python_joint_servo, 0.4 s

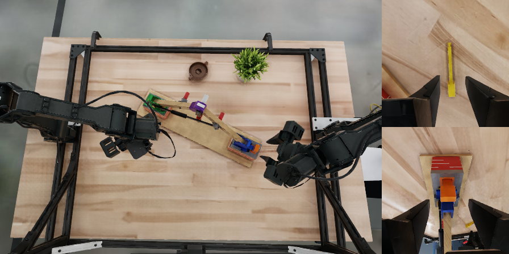R joints 30 68 46 -50 24 -129, -57 -223 129, 21 45 -87, -90 43 0, 49. L joints -3 90 55 -54 3 53, -22 208 61, -5 -1 -100, -55 83 2, 30. Camera -170 12 913, 23 1 -97, 2 -100 0
right.servo_j([0.519, 1.182, 0.797, -0.869, 0.411, -2.249])
right.gripper.move(0.049)
left.servo_j([-0.051, 1.579, 0.965, -0.939, 0.056, 0.932])
left.gripper.move(0.030)

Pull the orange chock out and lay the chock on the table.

right.servo_j([0.524, 1.182, 0.795, -0.868, 0.419, -2.252])
left.servo_j([-0.081, 1.598, 0.943, -0.915, -0.002, 0.844])
left.gripper.move(0.031)
